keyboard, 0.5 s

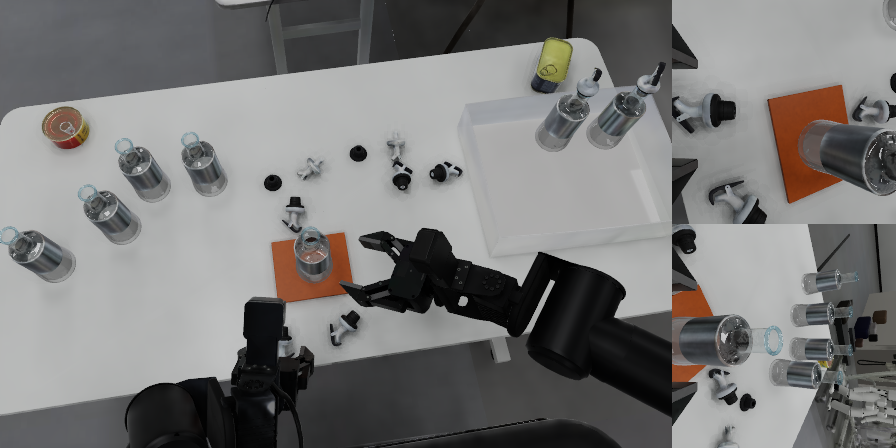R 30 757 236, -84 42 35, 38 0 92, 68. L -87 815 113, 3 87 50, 100 0 -6, 67. Camera 879, 0 93 37, 100 0 0

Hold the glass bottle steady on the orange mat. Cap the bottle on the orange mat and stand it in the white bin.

R> a24 f13 w13 z8 L> a1 f21 w15 x15
